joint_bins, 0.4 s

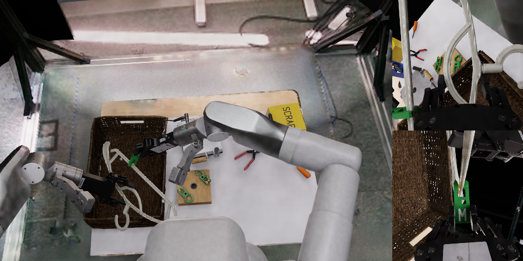R joints 78 26 -91 -88 -12 -31 24, 389 149 270, -7 86 -51, 0 51 86, 21. L joints -90 79 114 -98 -37 -52 -64, 280 202 235, -21 -83 -51, -70 50 -51, 50. Camera 14 -5 1238, 41 -1 -91, -7 -100 -2

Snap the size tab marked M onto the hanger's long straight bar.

128 128 128 128 128 128 128 0 128 128 128 128 128 128 128 33
